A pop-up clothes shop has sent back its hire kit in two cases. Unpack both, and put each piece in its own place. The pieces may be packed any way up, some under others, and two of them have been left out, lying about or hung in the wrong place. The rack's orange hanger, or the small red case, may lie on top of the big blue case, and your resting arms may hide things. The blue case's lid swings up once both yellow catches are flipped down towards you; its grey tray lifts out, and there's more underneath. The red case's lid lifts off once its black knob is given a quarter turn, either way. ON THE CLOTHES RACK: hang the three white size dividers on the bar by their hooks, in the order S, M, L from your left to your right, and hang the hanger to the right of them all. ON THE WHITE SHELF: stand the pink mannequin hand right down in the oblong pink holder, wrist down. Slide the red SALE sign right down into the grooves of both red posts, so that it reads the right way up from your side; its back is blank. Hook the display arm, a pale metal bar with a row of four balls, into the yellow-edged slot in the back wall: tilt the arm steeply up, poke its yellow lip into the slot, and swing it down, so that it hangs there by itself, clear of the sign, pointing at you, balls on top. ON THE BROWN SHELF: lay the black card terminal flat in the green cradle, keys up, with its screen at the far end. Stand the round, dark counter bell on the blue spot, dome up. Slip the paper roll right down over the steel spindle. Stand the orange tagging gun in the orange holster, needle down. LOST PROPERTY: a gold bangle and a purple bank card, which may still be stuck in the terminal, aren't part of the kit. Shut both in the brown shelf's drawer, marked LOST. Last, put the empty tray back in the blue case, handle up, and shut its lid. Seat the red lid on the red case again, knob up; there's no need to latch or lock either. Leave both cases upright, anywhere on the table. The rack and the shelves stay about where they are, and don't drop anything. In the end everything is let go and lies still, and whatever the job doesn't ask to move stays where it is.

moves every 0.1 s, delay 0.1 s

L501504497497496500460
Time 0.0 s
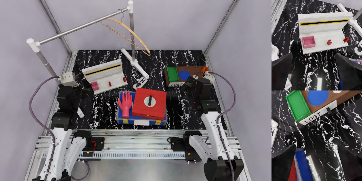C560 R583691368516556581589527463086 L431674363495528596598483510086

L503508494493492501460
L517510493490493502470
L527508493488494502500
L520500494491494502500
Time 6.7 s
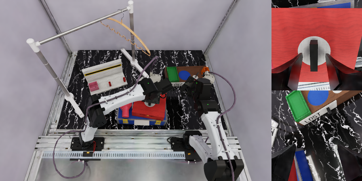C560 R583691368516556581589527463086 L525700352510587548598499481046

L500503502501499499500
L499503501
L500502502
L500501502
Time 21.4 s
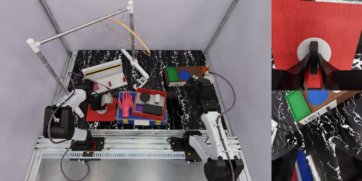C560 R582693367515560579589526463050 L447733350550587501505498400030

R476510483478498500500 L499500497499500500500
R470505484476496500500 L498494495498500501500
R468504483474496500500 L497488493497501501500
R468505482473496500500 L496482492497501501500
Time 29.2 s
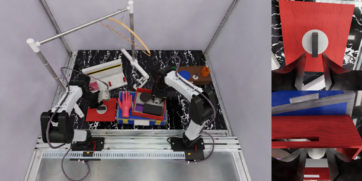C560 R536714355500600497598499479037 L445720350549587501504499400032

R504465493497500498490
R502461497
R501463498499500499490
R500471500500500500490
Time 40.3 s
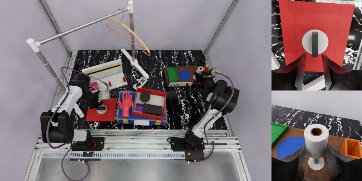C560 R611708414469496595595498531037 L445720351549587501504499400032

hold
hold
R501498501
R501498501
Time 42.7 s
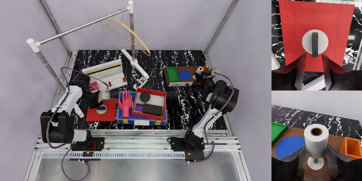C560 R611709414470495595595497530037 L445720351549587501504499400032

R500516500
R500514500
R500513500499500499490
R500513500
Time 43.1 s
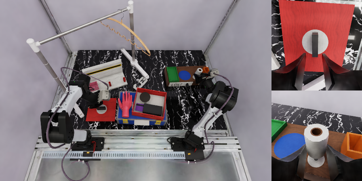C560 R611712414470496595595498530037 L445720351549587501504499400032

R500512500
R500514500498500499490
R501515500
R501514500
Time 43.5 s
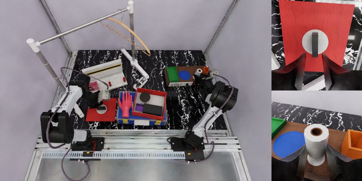C560 R611714414470496595595498530037 L445720351549587501504499400032

R500517500
R500517500498500499490
R501514500
R501509500
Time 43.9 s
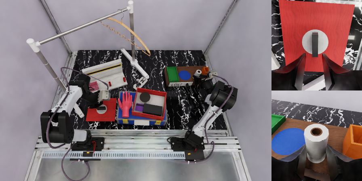C560 R611717414470498595595499530037 L445720351549587501504499400032

R501507500
R501506500
R501506500
R501506500
R500505500
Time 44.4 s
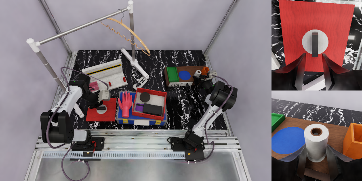C560 R611718414470498595595499530037 L445720351549587501504499400032

R500503500
hold
hold
R500501500500500500518 L505497501501502501540
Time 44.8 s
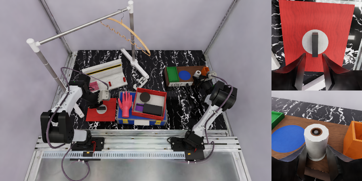C560 R611719414470499595595498530037 L445720351549587501504499400032

R500500500500500500518 L510495503502504503540
R500501500499499501516 L522488505505509505540
R499503499 L532482509508513507515
R500499497497499502500 L537477511511515509511
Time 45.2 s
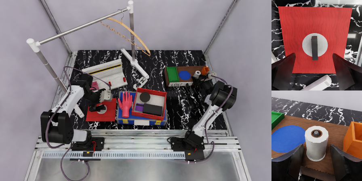C560 R611719414470498595595497530054 L450718351547588499495501400083

R500495494497499502500 L537476511511515509500
R501494493496499503500 L528481509509511508500
R501486489497499502500 L527482510509511508500
R502479487497499502500 L528483509509513509500
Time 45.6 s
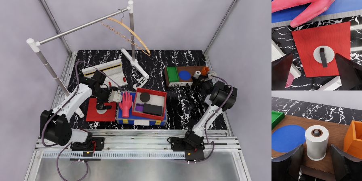C560 R611719413470499595595499530054 L461712353543590500479510403085

R503476487 L526484508508512508500
R504476487498501502500 L529482507508513508500
R504481486496502502500 L528482507508514509500
R503487486495502503500 L526484506508513509500
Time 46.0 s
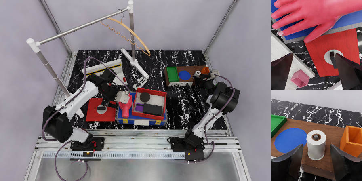C560 R612713410471500596596500529054 L472707355537593501463516409085

R505486481492506504500 L528483506509515509500
R506484475490509505500 L527483506509516510500
R505486475489510505500 L524484506509514509500
R507481471489513504500 L526484506509515509500
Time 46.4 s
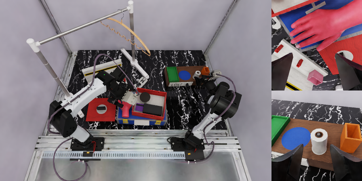C560 R612708405475505597597504525054 L483701357532595502448520417085

R507482467487515505500 L525486505509515511500
R506487465486515506500 L525486506508515510500
R506481465488515504500 L529490506508515511500
R506482466489514504500 L528494504507515512500
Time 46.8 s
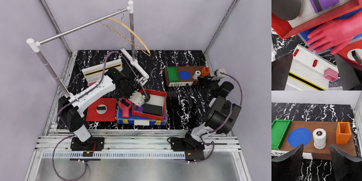C560 R614697397487510599599505512054 L493698359527596504435521427085

R505488468489513504500 L527495503507514512500
R504485470492512503500 L530500502507514513500
R504485474493511502500 L527502501506513514500
R504485478495509502500 L524503501506512514500
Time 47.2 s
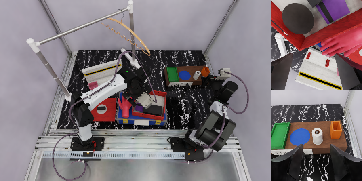C560 R614689389498514599600505502054 L504697360519598506424518438085

R504485483497507501500 L519505500505510513500
R505485489499505500500 L513505500504508512500
R505483493501504499500 L509504499503507511500
R505480495502503498500 L507503500503506509500
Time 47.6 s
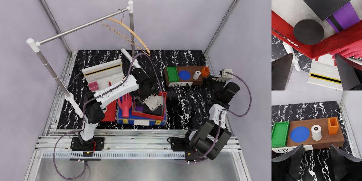C560 R614688385502517598600506497054 L512699360511599507418513445085

R505480496502503498500 L502502499503505507500
R504481497503502497500 L501500499503504506500
R504483498503502497500 L503499500503503504500
R504484498503501498500 L506500501503503503500
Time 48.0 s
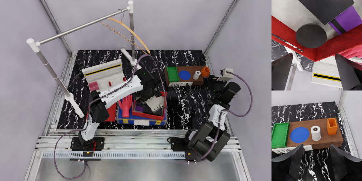C560 R614686385503517599600505496054 L513700360508599507416510447085

R503484499503501498500 L507502500503503503500
R503483499504501497500 L507502500503503503500
R503483499504501497500 L506500500503503503500
R503483499504501497500 L503499500503503502500
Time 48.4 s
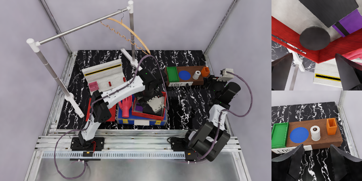C560 R615686385503517599600505496054 L516701360507599507415510448085

R503483499504501497500 L500498500503502503500
R503483499504501497500 L498498500503502503500
R503483499504501497500 L498498500503502503500
R503484499503501498500 L499498500502502502500
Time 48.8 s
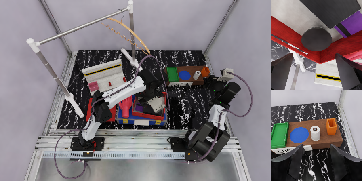C560 R615685385504516599600505496054 L516701360507599508415510448085

R503487500503501498500 L499498500502502502500
R502493500
hold
R500503500
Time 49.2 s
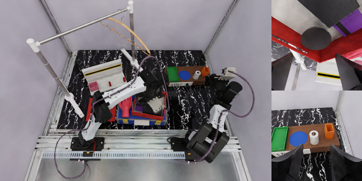C560 R615681385505512599600502495054 L516701360505599510414509450085

R500503500
R500503500
R500503500
R500503500
R500503500
R500503500
R500503500
R500503500
R500503500
R500503500
R500502500
R500503500
R500503500
R500502500
R500502500
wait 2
L503503502502500499500
L506505503503500497500
L506509503504500497500
L504512501503500498500
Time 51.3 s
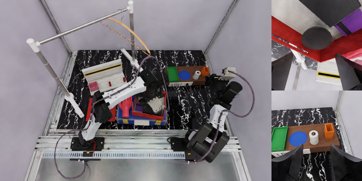C560 R616681385505513599600502495054 L517703361506599510414510451085

L502509500503500498500
L501503500504500497500
L500502500504500497500
L500500499504500497500
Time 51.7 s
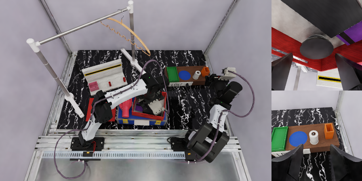C560 R616681385505513599600502495054 L517709360503599510413508451085

L501498500504500496500
L500497500503500496500
L499498500503500496500
L499498500502499496500
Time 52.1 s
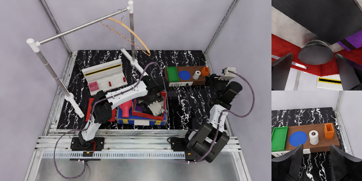C560 R616681385505513599600502495054 L517711360503599511413508452085

L499496500502499496500
L498496499502499497500
L496497498
L495497498
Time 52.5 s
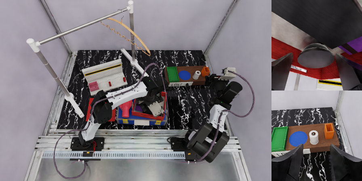C560 R616681385505513599600502495054 L517713360504599511413509452085

L496494498
L498490499502500497500
L499489500502500497500
L498489499502500497500
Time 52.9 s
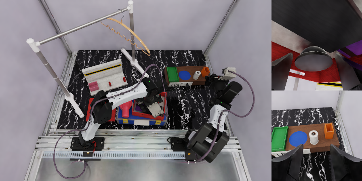C560 R616681385505513599600502495054 L516714360503599511413508452085

L498491499502499497500
L499494500
hold
L501503500
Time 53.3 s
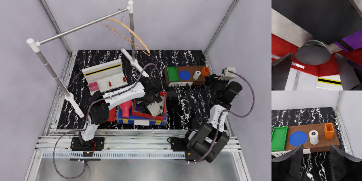C560 R616681385505513599600502495054 L516711360506599513413512452085

L500504500
L500504500
L500504500
L500504500
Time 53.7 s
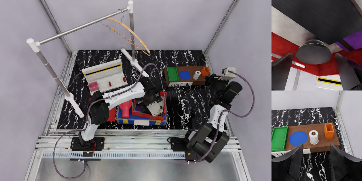C560 R616681385505513599600503495054 L516711360507599513414513451085

L500504500
L500504500
L500504500
L500504500
L500504500
L500503500
L500502500
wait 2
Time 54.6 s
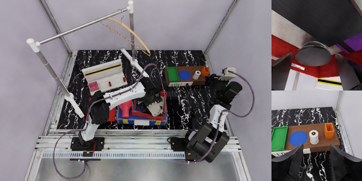C560 R616681385505513599600503495054 L516712360506599513413512451085

hold
L500499500500500500470
L500499500500500500470
L500499500500500500478
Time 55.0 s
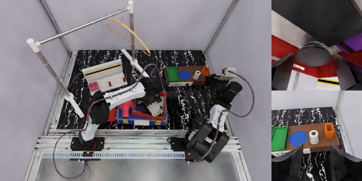C560 R616681385505513599600503495054 L516712360506599513413512451068

L500499499500500500488
L500499500500500500488
L500499500500500500488
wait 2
L499499499499500501490
L498500498
L496494497499500502490
L493489496498500503490
L494481497498500503490
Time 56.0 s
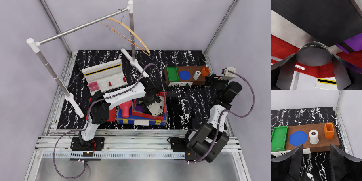C560 R616681385505513599600503495054 L516712360505599512413510451068

L496473498
L500474501501500499490
L502479502501500498490
L500488501
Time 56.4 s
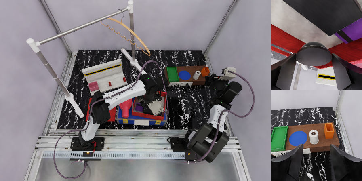C560 R616681385505513599600503495054 L516705360506599513413511451068

L500492500
L499495500
L499496500
L500495501
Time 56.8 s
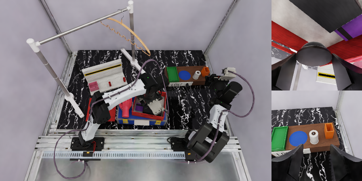C560 R616681385505513599600503495054 L516704360505599513413511451068

L500495501
L500496501
L499497501
L499498501
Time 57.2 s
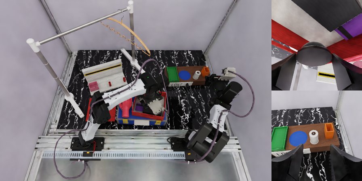C560 R616681385505513599600503495054 L517703360506599513413511451068

hold
hold
hold
hold
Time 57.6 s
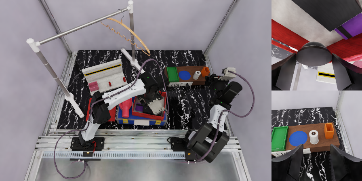C560 R616681385505513599600503495054 L517703360506599513413511451068

R490502498498495501531 L508497502503501493490
R481503495496491501531 L517494504505502487490
R468500491496484501522 L519490501507502480490
R455493488497478499500 L521482498509503473490
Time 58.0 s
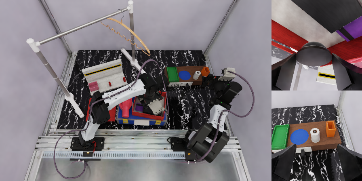C560 R613684384501517599600506498085 L518705361509598515414515452068

R462487490499480497500 L518479497507503476490
R459481489501478496500 L520474495508504474490
R455477490501476495500 L521475494508505472490
R459476491502479495500 L516486492506505477490
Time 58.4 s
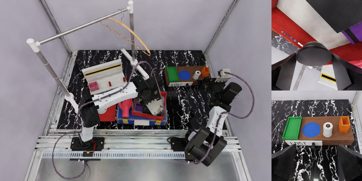C560 R604684380485521597599508513085 L519701359528594521418535454068

R454471490504477494500 L515482489506505476490
R453471488504475494500 L519477490507506473490
R460475490503479495500 L517481490506505476490
R457474488503477495500 L516478489507506475490
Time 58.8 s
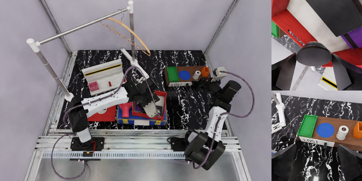C560 R593679378468521593595505531085 L518700356543588523423548458069

R454474486503476495500 L517474489508507473490
R460476487503479496500 L515479490507506477490
R457474486504477496500 L513474490507507475490
R455474484504476496500 L514469492508508473490
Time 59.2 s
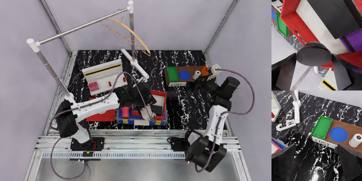C560 R583675375454522586589504546085 L519697353556578526431562462069

R461477486504479496500 L512474492507508476490
R458475485504478496500 L509469494508509476490
R457477484503477496500 L509464495509511474490
R462479486503480497500 L507469497508509477490
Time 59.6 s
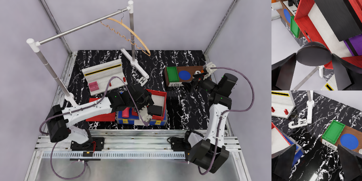C560 R572670372440522577579501561085 L519693350570567525440574469069

R460478485502478497500 L503464498509510476490
R458479484501477498500 L503459498510512474490
R463481486502479498500 L503464498509511477490
R460479483502478498500 L501459498510511476490
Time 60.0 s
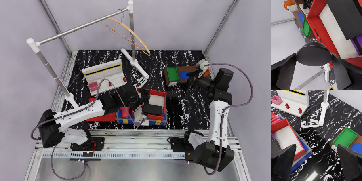C560 R561666370427524564566499575085 L516687351581554523451584475069

R459479481502477498500 L501454497512513474490
R465480484502480499500 L501460497510512477490
R461478482503478499500 L498456497512512476490
R460480481502477499500 L498451496513513474490
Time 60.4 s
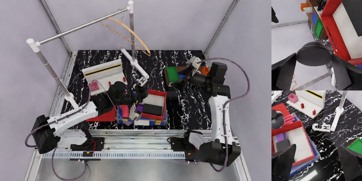C560 R552663367418527551553499585085 L514679352590539521464592482069

R465480483502480499500 L499458494512512477490
R461478481502478500500 L495454495513511476490
R462479479501477500500 L494450493514512474490
R467479481501480500500 L494457493512511477490
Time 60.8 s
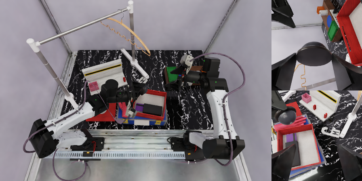C560 R542659364411529536537498593085 L513671353596522516480597491069

R463478479502478500500 L491457495512511477490
R462478477501477501500 L490457493512511477490
R466479479502479501500 L491464492511510481490
R465477482502479502500 L491470493510508483490
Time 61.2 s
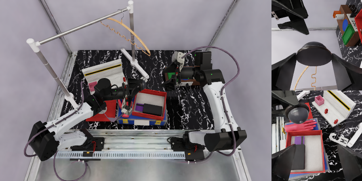C560 R532655362407531521521498598085 L510664355599506513494600497069

R468478484502481502500 L493475493508507486490
R471477485503483502500 L493482494507506488490
R471481485503485503500 L494489497505504491490
R476486486503488503500 L496495497503503493490
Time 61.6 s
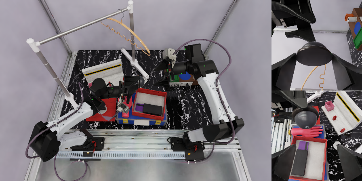C560 R522651360406532506505497600085 L508657355599494508506600502069

R478487488503490504500 L497497497503503495490
R480486491503492504500 L497499498502502496490
R483486494504494504500 L497500499502501497490
R487485495503495504500 L497500498502501497490
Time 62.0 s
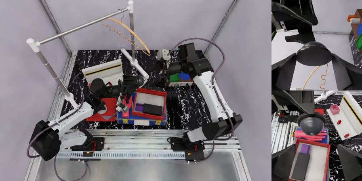C560 R517651358405532500499496600085 L508657355599492507508600502069

R488488494503496503500 L498502498502501498490
R489490494502496503500 L498503499
R488492492501496502500 L498504499
R489495492501496502500 L498504499501500499490
